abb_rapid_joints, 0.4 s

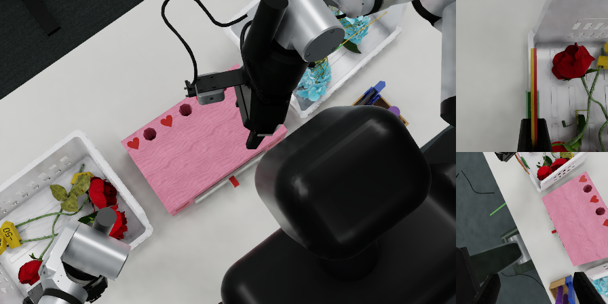R joints -90 -66 48 -120 -110 79 -72, 265 -45 439, -15 45 -88, 85 -40 -35, 78. L joints -46 76 -62 -113 46 81 -61, 262 394 160, 0 40 -92, 100 2 0, 5. Camera 104 121 1354, 15 -11 -98, -60 -80 0
T_ROB_R: MoveAbsJ [-90.0,-66.1,47.8,-120.4,-109.9,78.8,-72.5], vmax, fine, tool0;
T_ROB_R: g_MoveTo 77.8;
T_ROB_L: MoveAbsJ [-46.3,76.2,-61.7,-112.6,46.3,80.9,-61.2], vmax, fine, tool0;
T_ROB_L: g_MoveTo 5.0;

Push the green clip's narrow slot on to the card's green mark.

T_ROB_R: g_MoveTo 77.5;
T_ROB_L: MoveAbsJ [-45.9,75.4,-62.2,-111.4,45.7,80.1,-61.0], vmax, fine, tool0;
T_ROB_L: g_MoveTo 0.0;
